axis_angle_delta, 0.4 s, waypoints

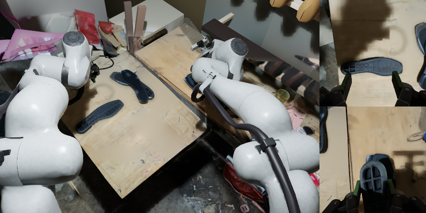R 786 -59 155, 30 31 -90, 70 -71 -1, 47. L 636 430 198, 11 15 -98, 73 -68 -2, 72. Camera -4 43 1206, 49 5 -87, 10 -99 0

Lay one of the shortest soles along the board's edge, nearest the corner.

right position: -1.6 -0.4 0.5; rotation: -0.12 0.92 -0.36 2.3; gripper: 0.7
left position: 1.4 -0.1 0.7; rotation: -0.33 0.13 -0.94 8.7; gripper: 7.2
